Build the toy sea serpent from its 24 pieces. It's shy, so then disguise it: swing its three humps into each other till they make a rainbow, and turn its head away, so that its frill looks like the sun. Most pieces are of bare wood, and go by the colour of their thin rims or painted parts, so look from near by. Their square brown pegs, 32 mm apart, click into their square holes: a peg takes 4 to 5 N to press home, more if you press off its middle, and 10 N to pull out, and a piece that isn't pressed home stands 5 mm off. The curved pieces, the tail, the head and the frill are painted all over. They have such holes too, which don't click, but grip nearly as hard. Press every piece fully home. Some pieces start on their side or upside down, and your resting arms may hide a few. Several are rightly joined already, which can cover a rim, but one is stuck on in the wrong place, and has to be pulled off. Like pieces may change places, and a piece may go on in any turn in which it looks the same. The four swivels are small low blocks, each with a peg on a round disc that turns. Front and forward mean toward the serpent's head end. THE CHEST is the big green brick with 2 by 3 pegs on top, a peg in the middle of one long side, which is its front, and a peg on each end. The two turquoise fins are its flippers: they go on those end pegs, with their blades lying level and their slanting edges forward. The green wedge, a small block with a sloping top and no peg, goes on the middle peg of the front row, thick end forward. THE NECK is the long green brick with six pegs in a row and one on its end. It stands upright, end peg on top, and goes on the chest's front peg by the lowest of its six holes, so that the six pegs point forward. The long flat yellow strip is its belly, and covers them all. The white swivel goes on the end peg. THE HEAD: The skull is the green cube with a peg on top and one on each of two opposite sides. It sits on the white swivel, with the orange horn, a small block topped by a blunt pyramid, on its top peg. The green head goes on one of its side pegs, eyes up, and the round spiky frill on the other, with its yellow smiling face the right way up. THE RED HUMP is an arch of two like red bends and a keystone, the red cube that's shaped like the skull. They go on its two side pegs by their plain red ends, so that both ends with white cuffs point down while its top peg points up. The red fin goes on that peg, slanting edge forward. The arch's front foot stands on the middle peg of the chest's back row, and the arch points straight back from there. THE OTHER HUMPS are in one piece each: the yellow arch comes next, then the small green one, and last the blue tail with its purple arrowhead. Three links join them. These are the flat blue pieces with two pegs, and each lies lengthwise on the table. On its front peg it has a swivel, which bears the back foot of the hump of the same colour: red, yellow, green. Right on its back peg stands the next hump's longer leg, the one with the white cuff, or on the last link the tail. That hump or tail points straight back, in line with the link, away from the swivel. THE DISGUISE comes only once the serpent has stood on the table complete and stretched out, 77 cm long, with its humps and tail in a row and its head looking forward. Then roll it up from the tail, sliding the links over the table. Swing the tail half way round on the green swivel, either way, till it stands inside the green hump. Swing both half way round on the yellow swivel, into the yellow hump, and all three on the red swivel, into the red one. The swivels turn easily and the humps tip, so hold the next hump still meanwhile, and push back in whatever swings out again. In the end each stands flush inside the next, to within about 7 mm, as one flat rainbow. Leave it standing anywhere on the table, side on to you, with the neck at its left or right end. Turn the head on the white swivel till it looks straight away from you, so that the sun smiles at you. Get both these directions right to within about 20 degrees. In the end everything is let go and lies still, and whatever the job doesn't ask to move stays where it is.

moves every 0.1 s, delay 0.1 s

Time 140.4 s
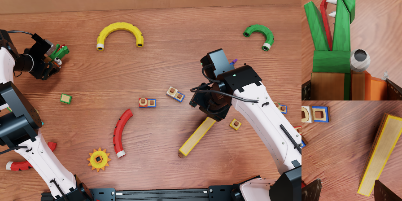C571 R535697311480598505586520453055 L409718359538585538578493438064

R486494517504487507500 L537473493503495488490
R485494517504486507500 L537474493504495487490
R484493518504486507500 L539476491503494487490
R483491523505484508500 L545476487502493485490
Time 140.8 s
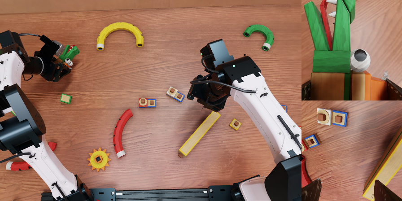C571 R532694318474596507589527464055 L420715356545581539579484441064

R486495517503487506500 L537476491502495487490
R486494516503486506500 L538476490502494486490
R485493518504486507500 L539477490502494486490
R484492521504484508500 L545477485501493484490
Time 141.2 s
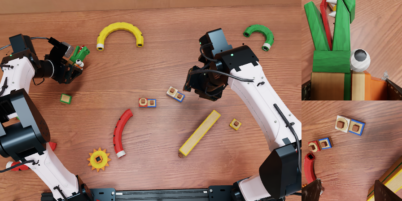C571 R529692323469595508591532475055 L430713354550576541580477444064

R487495515503487507500 L538477489501495487490
R486496514503486507500 L538477488501495486490
R485494516503485507500 L539479488501494485490
R483493521504484508500 L545479483500494483490
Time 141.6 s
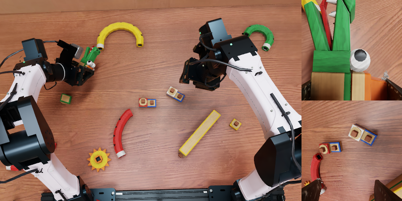C571 R526689331463592508592538489055 L443711352556570544579469448063

R486495515503487507500 L536480485499495486490
R484500513503487507500 L536480485498495485490
R481502514503487507500 L538480486499494485490
R478504518503486507500 L545480482498494483490
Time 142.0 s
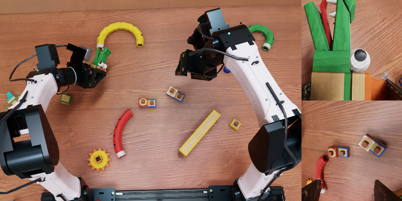C571 R523688336458590508591542499055 L453709349561564546578461451063

R482504513502488506500 L535482483498496486490
R483516503499491505500 L534483483497495485490
R483526494497494503500 L536483484498495485490
R483537490494496502500 L542483481496494484490
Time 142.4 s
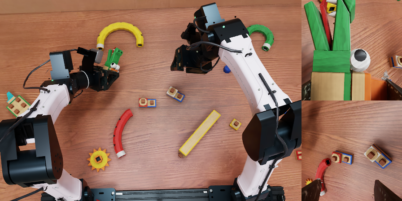C571 R519690342454588509589546509055 L467706346567555550574452453063

R486538484491496501500 L533485483495496486490
R488523487493497501500 L531486483495495486490
R490507493497498502500 L533486484496494486490
R490498496500498503500 L538485481496493485490
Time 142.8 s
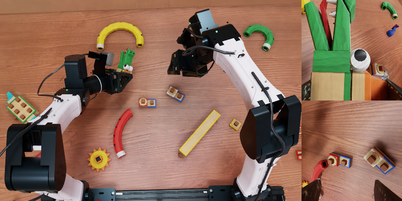C571 R518696340454589505589545509055 L478704343572548550569443455063

R490497497500498503500 L528487484495494488490
R490498497500498503500 L526490486494492488490
R490498497500498503500 L529489487496492487490
R490498497500498503500 L535488485495492486490
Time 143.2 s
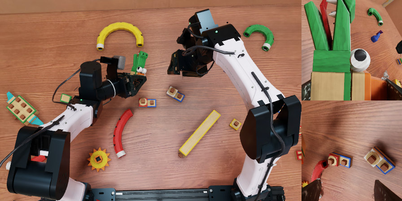C571 R518696340454589505589545509055 L492701339576538552562434458063

R490498497500498503500 L524492487494493489490
R490498497500498503500 L522496489493491490490
R492498496500499503500 L523498490494491490490
R495498497 L525501489494491490490
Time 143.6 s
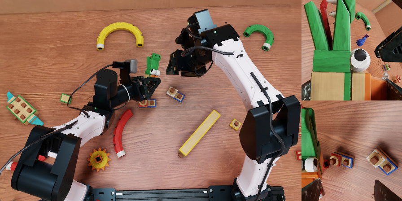C571 R516695340453588505588546511055 L504698336579531554555426461063

R498499497 L520507490492492491490
R499500496 L512507493493493494490
R499500497 L505509494495494495490
R498500496 L505511492497497496490
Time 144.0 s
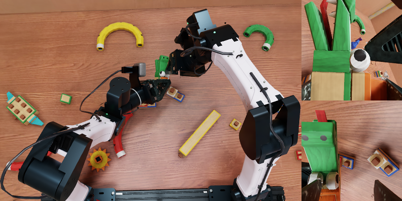C571 R516696341453588506588546510054 L509699335577528557553421468063

R497499495 L505514490498499497490
R497499495498499502500 L504514488497500498490
R498500496 L500512491498498498490
R499500497 L499510493498497498490
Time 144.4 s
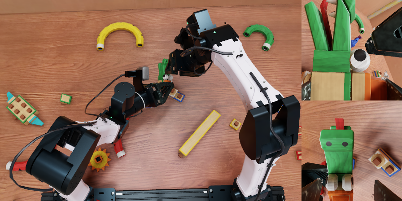C571 R515695340452588506588547510054 L512702333578527557550420469063

R499500497 L499510494498497498490
R500500497 L497508494498498499490
R500500497 L496504496
R500500497 L496500498
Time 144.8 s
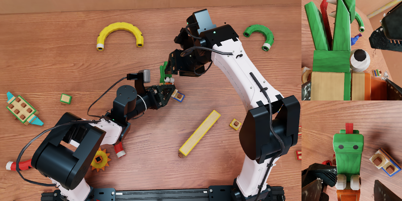C571 R515695340452588505588547510054 L513704332578526557549419470063

R500500497 L496500498
R500500497 L496499498
R500500498 L496500498
L496499498
L496500498
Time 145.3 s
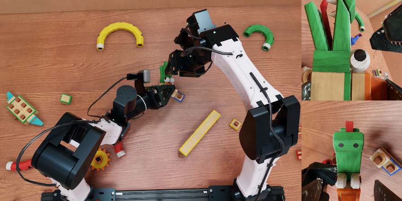C571 R515695340452588504588547510054 L513704332578526557549418470063

L496500498
L496499498
L496500498
L496499498
L496500498
L496500498
L496499498
L496500498
L496500498
L496500498
L496500498
L496500498
L496500498
L497499499
L498497499
L498496500
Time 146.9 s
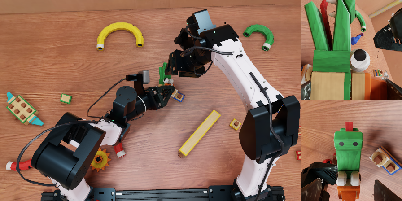C571 R515695340452588504588547510054 L512705332578527557550418471063

L498496499
L499496500
L499496500
L499496500
L499496500
L499496500
L499496499
L499497500
L499496500
L499496500
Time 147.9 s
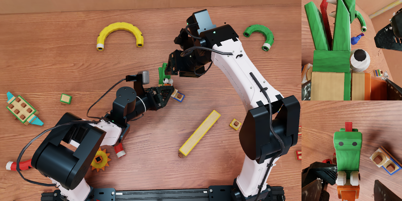C571 R515695340452588504588547510054 L512706331577527557550418472063

L500496500
R496512502499501500500 L500498500
R493521504498501500500 L500499500
R492527503497502499500 L500501500500500500490
R493534499494502498500 L500503499
R494536496493503498500 L500503499
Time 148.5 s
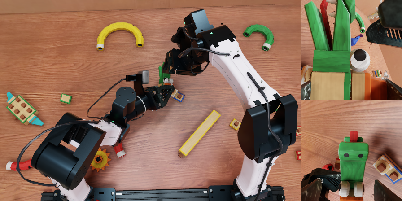C571 R512697342451587507587548513054 L512705332577526558549418471063

R497533496493503498500 L500503499
R498529495494503498500 L500503499
R498527496494503498500 L500503499
R499525496494503498500 L500502499
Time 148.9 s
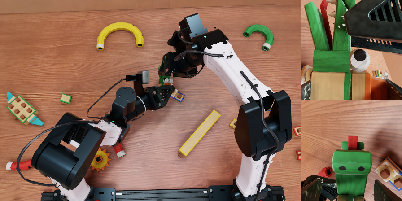C571 R510701342450587506587549512054 L512705332577526558549418471063

R500523496495503498500 L500502499
R501521497496503498500 L500502500
R501517497496502498500
R502513497497502498500 L500502500
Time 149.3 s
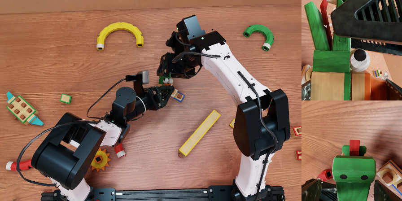C571 R509702343450586507586549512054 L512705331577526558549418471063

R502510498497502498500
R503511498497502498500
R503510499497502498500
R503511499497502498500
R503510499497502498500
R503511499497502498500
R503510499497502498500
R503510499497502498500
R503511499497502498500
R503510499498502498500
R503510499498502498500
R503510499497502498500
R503510499497502498500
R503510499497502498500
R503513499497503498500
R504515499497504497500
R505517499496504497500
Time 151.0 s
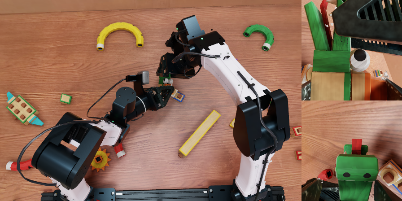C571 R509702342450586507586549512054 L512706331577527558550418471063

R505519499496504496500
R505518498496504496500
R506518498496503496500
R504514498497502498500
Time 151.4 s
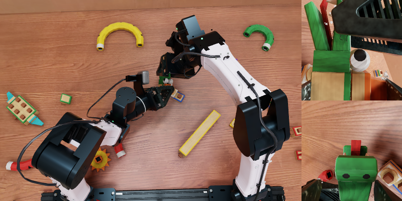C571 R509702343450587507587549511054 L512706331577527558550418471063

R502510498498501499500
R502510498
R503510498498501499500
R503510498
R503510498
R503510498498501499500
R502510498
R503510497497501498500
R503509498497501498500
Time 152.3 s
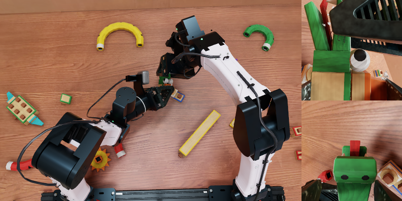C571 R509703343451587507587549511054 L512706331577527558550418471063

R502508498
R502508498
R502508498
R502508498
R502508498
R502508498
R502508498
R502507499
R502504499
R502503499
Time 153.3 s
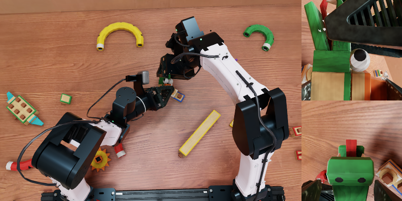C571 R509704342451587506587548510054 L512706331577527558550418471063

R502502500
R502502500
R502502500
R501502500
R501502500
R501502500
R501502500
R501502500
R501502500
hold
R501501500500500500460
R500500500500500500460
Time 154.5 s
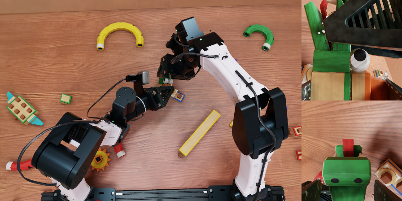C571 R509705342452587506587548509035 L512706331577527558550418471063

R500500499500500500466
R500500499500500501472
R500500499500500501472
R500500499500500501472
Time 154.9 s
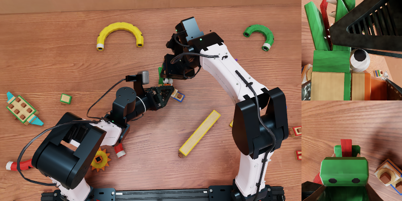C571 R509705342452588506588547509029 L512706331577527558550418471063

hold
hold
hold
hold
R500498499 L501498500
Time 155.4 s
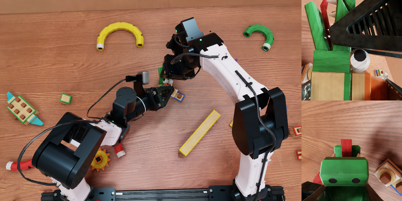C571 R509706342452588506588547509029 L512706331577528557550418472063

R500498499 L501498500
R499498499 L500498500
R500498499 L500498500
R500498499 L501497500
R500497499 L501498500
R500497499 L500497500
R499497500 L501497500
R500497500 L501497500
R500497500 L500497500500500500529
R500497500 L500497500500500500529
R499497500 L501497500501500500524
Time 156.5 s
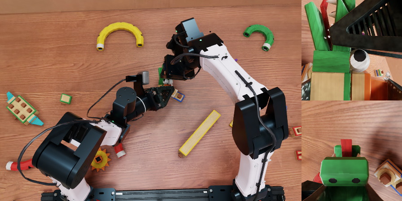C571 R509706342452588505588547509029 L512706331577528557550418472091

R499496501 L500497500
R499496501 L500497500
R499496501 L500497500
R499496501 L490490492502500499500
R499496501 L480482484503500499500
R499496501 L478481480503501499500
R499496501 L471482479
